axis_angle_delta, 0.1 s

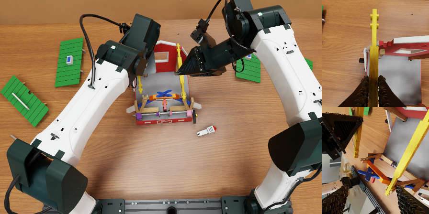R 365 -46 257, -8 74 -66, 31 -62 -72, 60. L 426 98 219, 54 5 -84, 10 -100 0, 11. Camera 67 33 789, 35 0 -94, -2 -100 0

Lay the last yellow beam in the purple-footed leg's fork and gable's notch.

right position: 0.0 0.0 0.0; rotation: -0.89 -0.43 0.13 0.1; gripper: 6.0
left position: -1.7 -1.0 1.3; rotation: -0.14 -0.28 -0.95 2.5; gripper: 0.0
